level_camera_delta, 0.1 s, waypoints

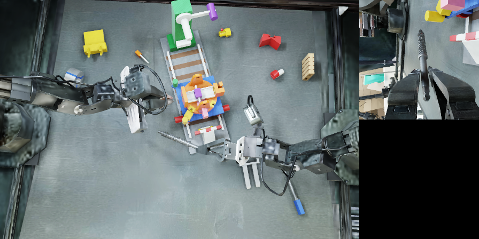R 57 847 139, -92 34 18, 36 92 13, 10. L -23 814 255, 87 47 17, -20 2 98, 0. Camera 948, 1 97 25, 100 -1 0

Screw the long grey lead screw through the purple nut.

R519477479513484510490 L515517515501499502500
